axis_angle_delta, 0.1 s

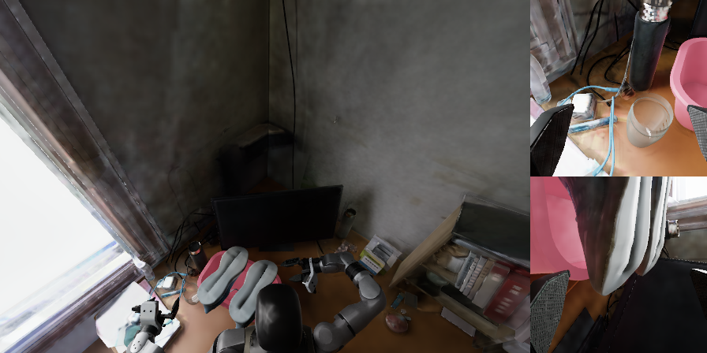R 237 -47 226, -2 91 -41, 28 40 87, 82. L 146 394 219, 91 -4 -41, -3 -100 2, 82. Camera -114 37 1110, 70 0 -71, 0 -100 0

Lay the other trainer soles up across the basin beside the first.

done
